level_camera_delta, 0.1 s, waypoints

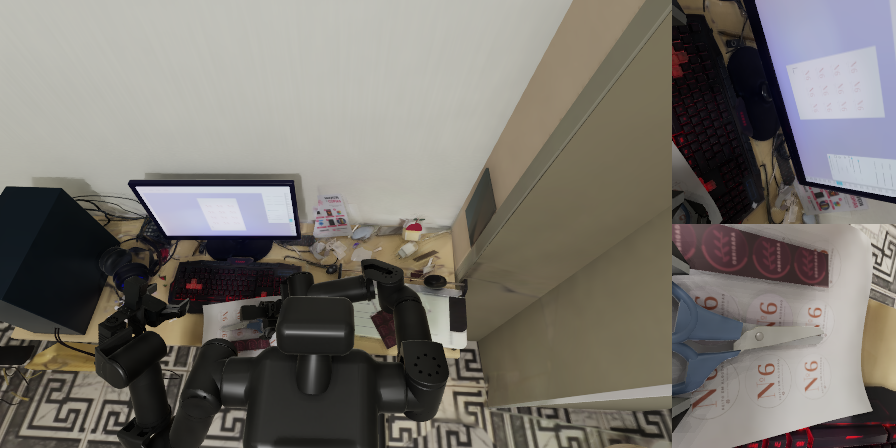R -262 1258 359, -54 84 3, -14 -12 98, 86. L -470 1002 376, 32 58 75, 92 2 -40, 107. Camera 1281, 0 85 52, 100 0 0

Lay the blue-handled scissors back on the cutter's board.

R516454499500500500490
